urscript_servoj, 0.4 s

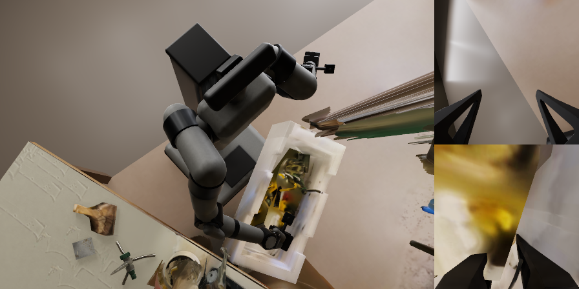R joints -19 20 -46 -61 -47 2 -47, 480 -111 -245, 9 18 -98, 93 33 14, 33. L joints 33 11 52 -73 -4 27 2, 34 585 -290, -8 63 -77, 61 -58 -54, 89. Torso joints 575. Base. Camera 197 -209 1134, -13 12 -98, 68 73 0
servoj([-0.3351, 0.3479, -0.8078, -1.0581, -0.8196, 0.0368, -0.8146]) # right
rq_move(162) # right
servoj([0.5679, 0.2004, 0.9158, -1.2724, -0.0733, 0.4670, 0.0317]) # left
rq_move(2) # left
set_torso([0.575])
set_base([0.000, 0.000, 0.0000])

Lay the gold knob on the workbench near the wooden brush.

servoj([-0.3349, 0.3471, -0.8074, -1.0573, -0.8209, 0.0355, -0.8117]) # right
rq_move(182) # right
rq_move(3) # left
set_base([0.000, 0.000, -0.0001])
